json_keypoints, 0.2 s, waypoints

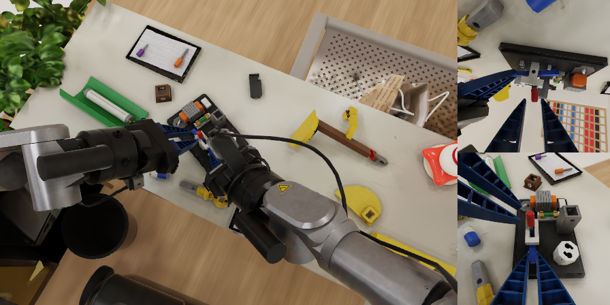R 413 -58 44, 38 63 -68, 86 -51 0, 10. L 420 0 89, 56 -49 -67, 50 84 -19, 21. Camera 228 -157 758, 27 10 -96, 35 -94 0
{"right": {"points": [367.4, -134.0, 124.7, 399.7, -50.4, 43.5, 425.4, -65.6, 43.6]}, "left": {"points": [351.8, 58.3, 168.9, 430.0, 17.5, 85.0, 409.1, -17.5, 92.8]}}

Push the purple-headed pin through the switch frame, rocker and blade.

{"right": {"points": [367.4, -134.0, 125.0, 403.8, -52.9, 43.8, 421.0, -63.1, 43.8]}, "left": {"points": [350.0, 77.4, 184.6, 427.7, 35.4, 100.8, 404.2, 1.7, 106.1]}}
